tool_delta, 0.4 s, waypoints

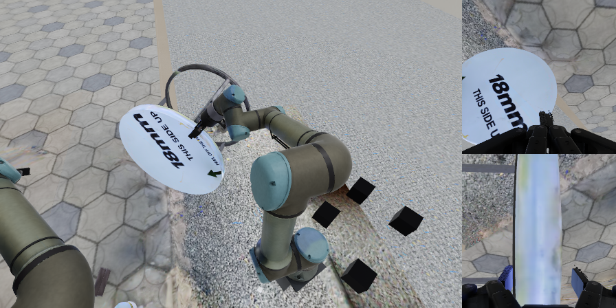R -169 757 751, -61 78 15, -35 -9 -93, 71. L -658 605 423, 21 70 68, -96 0 29, 1. Camera 1321, 0 77 63, 100 0 0

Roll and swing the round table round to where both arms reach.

R485499504500501501499 L500499501501500501499
